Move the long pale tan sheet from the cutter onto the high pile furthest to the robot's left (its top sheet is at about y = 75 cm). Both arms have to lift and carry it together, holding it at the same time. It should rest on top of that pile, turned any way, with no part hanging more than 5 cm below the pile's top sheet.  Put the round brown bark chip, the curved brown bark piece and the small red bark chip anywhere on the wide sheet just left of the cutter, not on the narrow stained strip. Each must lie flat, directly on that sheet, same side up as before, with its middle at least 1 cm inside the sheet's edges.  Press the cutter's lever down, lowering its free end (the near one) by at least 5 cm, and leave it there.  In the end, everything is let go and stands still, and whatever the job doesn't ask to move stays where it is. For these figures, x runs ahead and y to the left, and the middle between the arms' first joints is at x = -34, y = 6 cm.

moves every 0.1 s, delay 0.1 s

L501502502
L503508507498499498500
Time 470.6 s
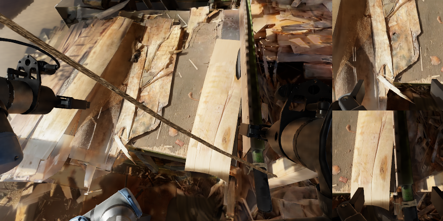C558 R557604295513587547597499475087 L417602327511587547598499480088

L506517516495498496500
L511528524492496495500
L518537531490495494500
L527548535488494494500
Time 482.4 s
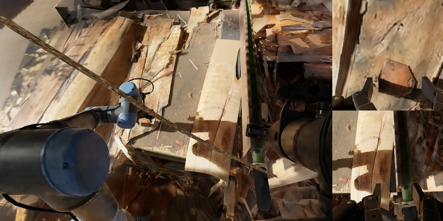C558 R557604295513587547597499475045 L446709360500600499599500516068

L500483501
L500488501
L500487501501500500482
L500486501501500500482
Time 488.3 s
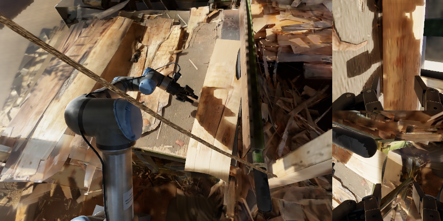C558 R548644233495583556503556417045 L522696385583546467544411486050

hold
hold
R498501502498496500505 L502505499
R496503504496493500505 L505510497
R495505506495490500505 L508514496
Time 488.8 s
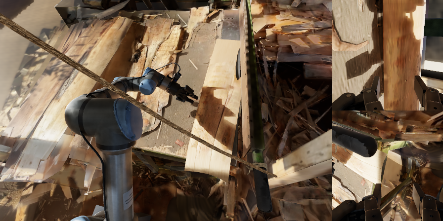C558 R548644233494584555505555417047 L522697385583546467544411486050

R495505505495491500500 L508512496
R495506506493489500500 L510509496
R494508507492487499500 L512506495
R495508506492489499500 L512504496
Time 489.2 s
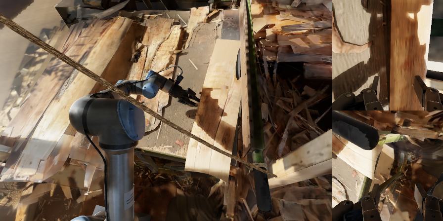C558 R546646235488587547516549414050 L525701384583546467544411486050

R495509506492488499500 L512502495
R495510507490487498500 L513501495
R496508507492489498500 L510500496
R496509507492490497500 L508499497
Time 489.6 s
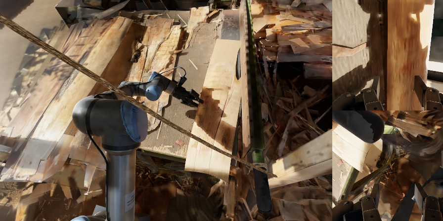C558 R544649237483592535531539413050 L530702382583546467544411486050

R497510507491490497500 L506499498
R497510506491490498500 L506499498
R497509506492491497500 L504499499
R497510507491491496500 L504500499
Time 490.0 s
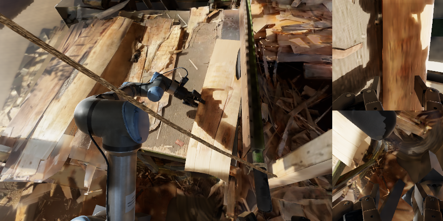C558 R543652239483596524542529414050 L532702381583546467544411486050

R497510507492491496500 L503500499
R499510507492492496500 L502499499500500498500
R498511507492491495500 L501498500499500497500
R498511507492491495500 L501497500499500497500
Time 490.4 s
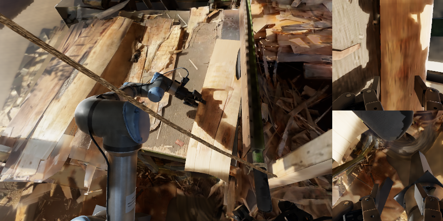C558 R542656242486598513553518417050 L533702381583545467543411486050

R498511507492492494500 L499494501498500495495
R499511508492492493500 L498491502498500493495
R499511508493492493500 L498491503498500492500
R499511507493492493500 L498490502497500492494
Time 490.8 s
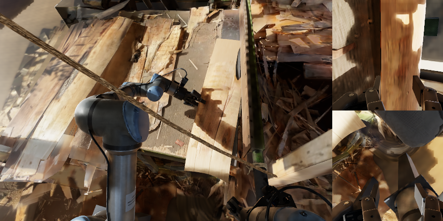C558 R541660244493600501563505422050 L533700380586538466537408488045

R499512508493493493500 L498489502497500491494
R499512508493493493500 L498489502497500491494
R500512508494493493500 L499489502498500492491
R499512508494493492500 L499488502498500492491
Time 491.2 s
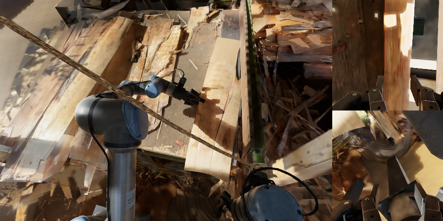C558 R541664248503600493570493429050 L532697381589527464526404492039

R499512507494493492500 L499489502498500493491
R500511507494494491500 L498491503498499494469
R500512508494493490500 L498492503499499496470
R500511508495494490500 L498493503499500497470
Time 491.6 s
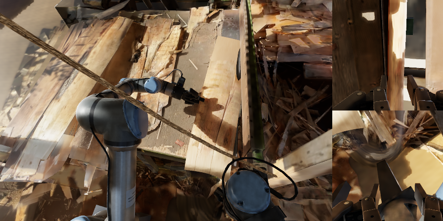C558 R540667250513598488574482435050 L532694381591520464519402494024

R500512508495493491500 L500493502500500498482
R500512509496493490500 L500492501500500499488
R500512508496493490500 L500492501500500500489
R500511509497494490500 L501486501500500500489
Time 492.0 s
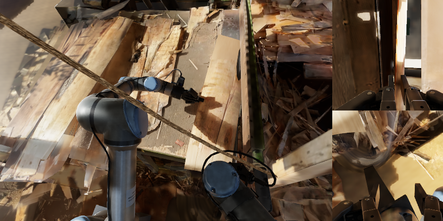C558 R540672254529595484576468444050 L532692381592517464517402495011

R500511508496494490500 L503483501
R500511509497494490500 L504482500
R500509508498495491500 L504483500
R501509507498495491500 L505482500
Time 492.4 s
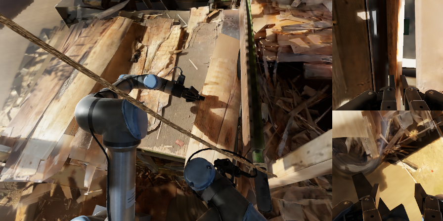C558 R540675257539590484576458450050 L533688381592517464517402496009

R500509508498495490500 L505480500
R501508506498495492500 L505483500
R501507506499496492500 L505483500
R501508506499495492500 L507483500
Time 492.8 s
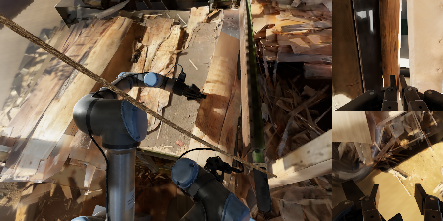C558 R540677259550585485574449455050 L535683380591517464517402496007

R500509508500494491500 L508481500
R501507506499495493500 L507484501501500500495
R501507507500495492500 L507485502502500502495
R501508508500495490500 L508484504502499503496
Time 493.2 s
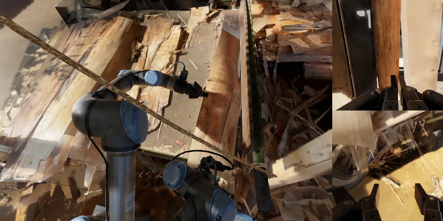C558 R540680262559580488571442460050 L537678380591518464517402495004

R500509510501493489500 L509483504502499504496
R501506506500496493500 L506487503
R501507507501495492500 L505490506
R502508508501494490500 L505490510501498501497
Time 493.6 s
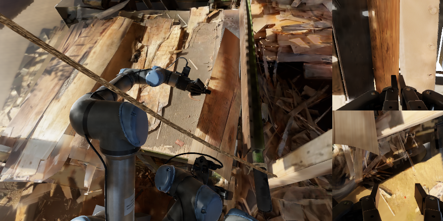C558 R540682265568573493567435464050 L540674381591522465521402494004

R501508509501493489500 L506490512
R501508510502493489500 L505494512501497501497
R501509512503492487500 L504493513
R502508510502493489500 L503496511
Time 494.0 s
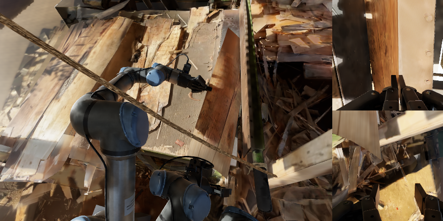C558 R541686269579562502559426468050 L542672386591524467523403494003

R502506510502492489500 L502496508500499500497
R502506511503491489500 L502497506
R502506510503492489500 L502497505
R502505509503493491500 L501498503
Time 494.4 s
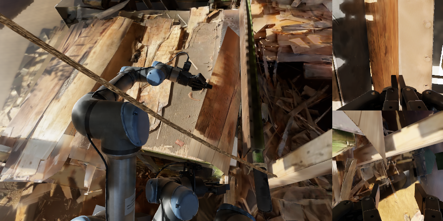C558 R541687272585552512553420471050 L542672388592524468523403494003

R502505509503493491500 L500497501
R502505510504491490500 L500497501
R502504510504492491500 L500497501
R502503509504492492500 L500497502
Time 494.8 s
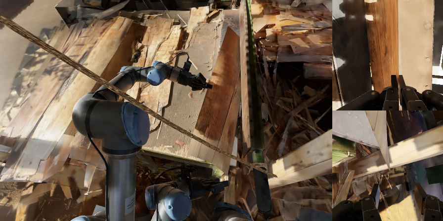C558 R541689276589541522546416472050 L542672388592524468523403494003

R502502509503493492500 L500497501
R502502507503493493500 L500498501
R502502507502494494500
R502502506503494494500
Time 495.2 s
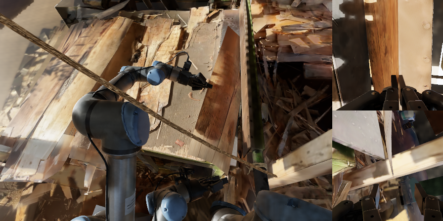C558 R542690279589531533541413472050 L542671388592524468523403494003

R502501506502495494500
R502500505502495495500
R502500505502496496500
R501501504502496497500
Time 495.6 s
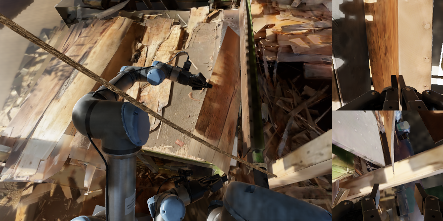C558 R542690281589525538537411472050 L542671388592524468523403494003

R501501503502497497500
R501500503501497497500
R502500503501497497500
R501500503501497498500
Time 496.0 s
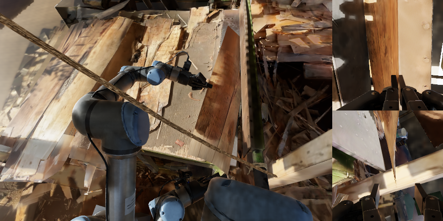C558 R542690283588521543535411471050 L542671388592524468523403494003

R501500503501497498500
R501500503501497498500
R502500503501497497500
R501500502501498497500
